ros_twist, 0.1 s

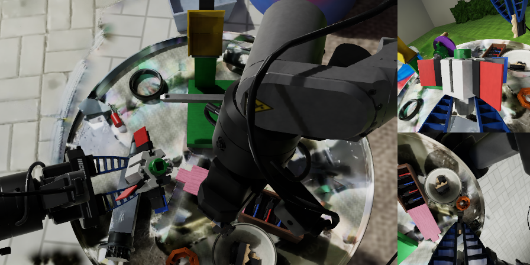R 271 6 184, -28 12 -95, -76 58 30, 8. L 347 138 121, 35 -90 -26, -92 -29 -26, 30. Camera 126 34 797, 41 1 -91, 3 -100 0

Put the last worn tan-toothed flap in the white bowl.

right_twist: {linear: {x: -0.033, y: -0.036, z: -0.040}, angular: {x: -0.02, y: 0.22, z: -0.10}}
right_gripper: {position: 0.000}
left_twist: {linear: {x: 0.000, y: 0.000, z: 0.000}, angular: {x: 0.00, y: 0.00, z: 0.00}}
left_gripper: {position: 0.000}
